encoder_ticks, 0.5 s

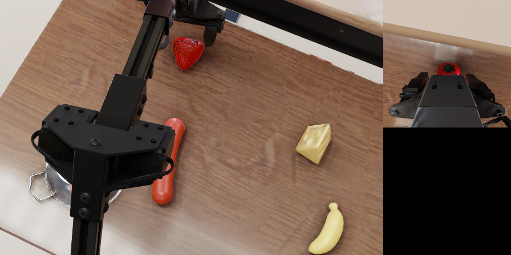R joints 10 44 -27 0 74 0, 438 76 60, -1 -1 -100, 18 -98 1, 55. Camera 60 -95 771, 33 14 -93, 39 -92 0
2159,2551,1741,2047,2893,2045,55

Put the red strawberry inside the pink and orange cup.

2152,2548,1739,2053,2895,2037,56
